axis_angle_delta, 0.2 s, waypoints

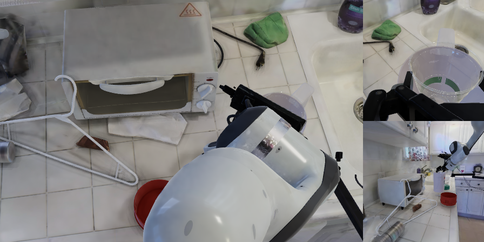R 556 -332 214, 64 -55 -54, -65 -76 0, 88. Camera 129 -67 1076, 46 -6 -89, -12 -99 0

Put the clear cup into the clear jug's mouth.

position: -1.8 1.7 0.5; rotation: 0.65 0.76 -0.01 6.7; gripper: 8.7
